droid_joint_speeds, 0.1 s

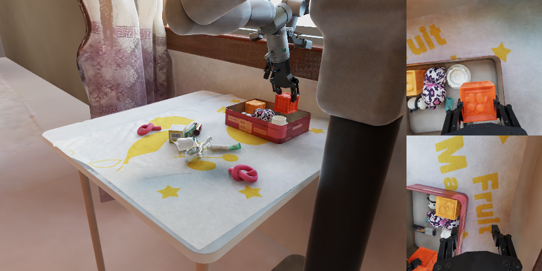R joints 73 60 -86 -78 107 68 -9, 468 -310 142, 10 26 -96, 20 -95 -24, 56. L joints -66 1 90 -88 -57 65 -11, 300 -182 122, -1 -39 -92, -100 1 0, 46. Camera -225 623 384, 70 -60 -40, -65 -76 0

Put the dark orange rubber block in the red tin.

[0.00, 0.00, 0.00, 0.00, 0.00, 0.00, 0.00, 0.22, -0.21, -0.21, 0.22, 0.16, -0.56, -0.11, 0.48, 0.51]
